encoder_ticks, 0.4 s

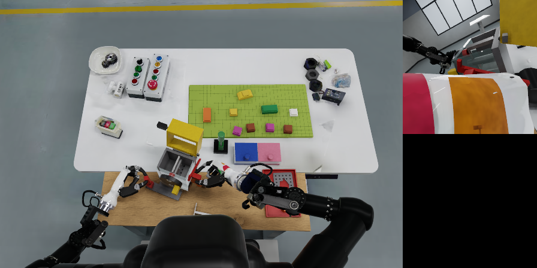R joints 54 -34 15 115 -27 -27 -32, 328 7 167, 0 100 -8, 90 -3 -44, 37, tips -71 108 181, -80 173 201, -69 120 145, -87 120 134, -108 124 127. L joints -1 40 -39 -82 56 17 -37, 341 189 96, 11 -99 12, 99 10 -12, 15, tips -1 144 169, 5 186 182, 17 144 132, 32 153 122, 53 161 116. Camera 19 -29 1207, 41 2 -91, 2 -100 -2
2658,1663,2215,3351,1737,1746,1681,37,-71,108,181,-80,173,201,-69,120,145,-87,120,134,-108,124,127,2039,2506,1605,1121,2689,2238,1630,15,-1,144,169,5,186,182,17,144,132,32,153,122,53,161,116

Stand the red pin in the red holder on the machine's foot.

2658,1663,2215,3351,1737,1746,1681,42,-71,109,181,-80,173,201,-69,120,145,-87,120,134,-108,124,127,2064,2473,1556,1146,2731,2207,1633,0,-1,144,169,5,186,182,17,144,132,32,153,122,53,161,116
